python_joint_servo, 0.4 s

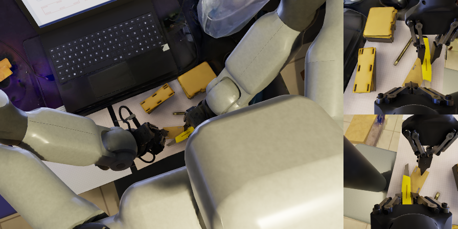R joints 39 69 -124 125 67 -18 8, 197 -37 18, -9 30 -95, 96 28 0, 20. L joints 153 61 -59 -123 -76 8 -29, 219 21 12, 13 -49 -86, -97 -25 0, 0. Camera 66 57 1283, 15 -5 -99, -31 -95 0
right.servo_j([0.676, 1.212, -2.167, 2.186, 1.176, -0.317, 0.138])
right.gripper.move(0.020)
left.servo_j([2.673, 1.061, -1.023, -2.146, -1.328, 0.134, -0.502])
left.gripper.move(0.000)

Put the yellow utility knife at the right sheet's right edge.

right.servo_j([0.771, 1.146, -2.215, 2.236, 1.153, -0.297, 0.091])
right.gripper.move(0.009)
left.servo_j([2.641, 1.054, -1.027, -2.174, -1.345, 0.153, -0.499])
